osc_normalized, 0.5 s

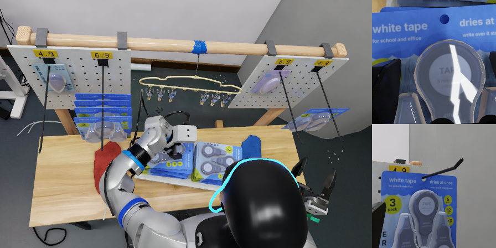R 165 -291 320, 74 -34 58, -42 -91 0, 80. L 279 46 130, -4 -55 -84, -100 4 2, 62. Camera -5 194 939, 41 -19 -89, -4 -98 19

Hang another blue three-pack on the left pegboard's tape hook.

[0.000, 0.000, 0.000, 0.000, 0.000, 0.000, -1.00, -0.002, 0.003, -0.005, 0.001, -0.001, 0.000, -0.38]
